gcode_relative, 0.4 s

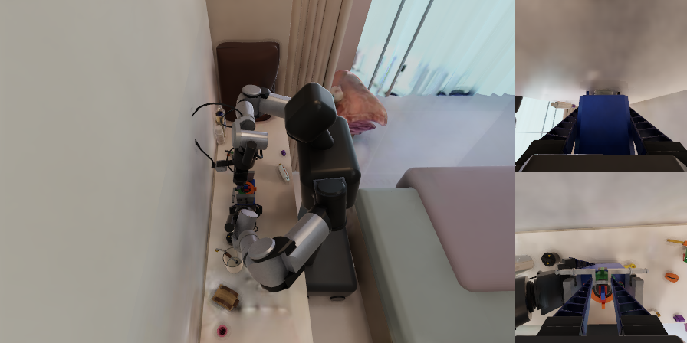R 326 -12 152, 27 2 -96, 1 -100 -2, 36. L 290 22 33, 2 -71 -71, 100 3 0, 76. Camera 231 654 1118, 1 -61 -79, -100 -1 0

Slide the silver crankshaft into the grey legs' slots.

T1 G91 G1 X-2.4 Y-0.7 Z-1.9 A0.0 B0.2 C0.0 S0.0
T2 G91 G1 X0.0 Y0.0 Z0.0 A0.0 B0.0 C0.0 S35.3
